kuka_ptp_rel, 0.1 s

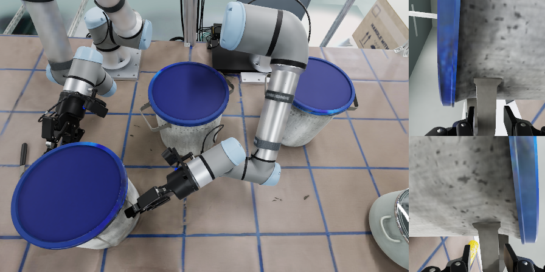R joints 77 -65 139 -236 -87 -83, 594 -369 207, 93 -19 -30, 27 -18 95, 41. L joints -103 -147 -76 29 43 95, 753 -140 202, 48 -86 -17, -16 10 -98, 37. Camera 867 4 795, -49 6 -87, 2 100 6

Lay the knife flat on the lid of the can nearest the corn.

R: PTP_REL {A1 -0.03, A2 -0.60, A3 0.69, A4 -0.08, A5 0.03, A6 -0.01}
R: GRIP(39.9)
L: PTP_REL {A1 0.35, A2 0.52, A3 -0.99, A4 0.37, A5 -0.34, A6 0.13}
L: GRIP(36.2)
